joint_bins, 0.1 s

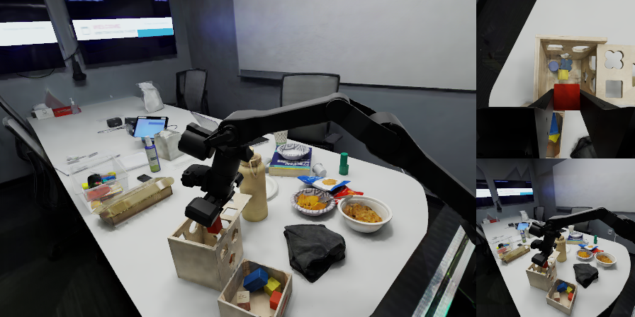R joints 30 139 126 -55 1 2, 487 276 196, 34 17 -93, 46 -89 0, 25. Camera 34 534 575, 71 -56 -42, -65 -75 -10

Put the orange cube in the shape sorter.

128 129 125 133 128 128 34
